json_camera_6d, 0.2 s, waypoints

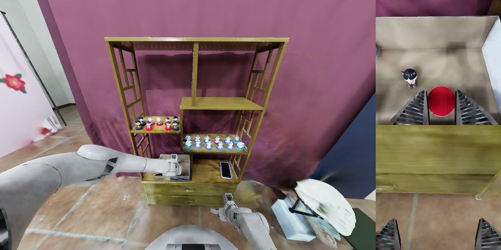R 225 583 740, -5 54 84, 100 3 4, 119. L -95 370 885, 1 43 90, 100 1 -1, 42. Base. Camera 784, 1 -89 -45
{"right": {"position": [0.225, 0.583, 0.740], "rotation": [0.000, -0.840, 0.542, 0.999, 0.027, 0.041], "gripper": 0.119}, "left": {"position": [-0.095, 0.370, 0.885], "rotation": [0.014, -0.904, 0.428, 1.000, 0.010, -0.013], "gripper": 0.042}, "base": [0.000, 0.000, 0.000]}

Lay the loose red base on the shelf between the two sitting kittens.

{"right": {"position": [0.225, 0.583, 0.740], "rotation": [0.000, -0.840, 0.543, 0.999, 0.027, 0.041], "gripper": 0.119}, "left": {"position": [-0.096, 0.363, 0.877], "rotation": [0.012, -0.905, 0.426, 1.000, 0.008, -0.012], "gripper": 0.038}, "base": [0.000, 0.000, 0.000]}
